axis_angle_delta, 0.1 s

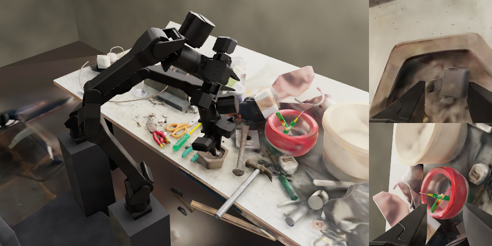R 267 -314 401, 78 -28 -56, -62 -17 -77, 24. L 332 -196 58, 11 -23 -97, -92 -39 -2, 25. Camera -316 -891 872, 48 65 -59, 81 -59 0

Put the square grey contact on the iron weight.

right position: 0.0 0.0 0.0; rotation: -0.57 -0.52 0.64 0.1; gripper: 2.5
left position: 0.0 0.0 -0.4; rotation: -0.57 -0.82 -0.08 0.1; gripper: 4.0
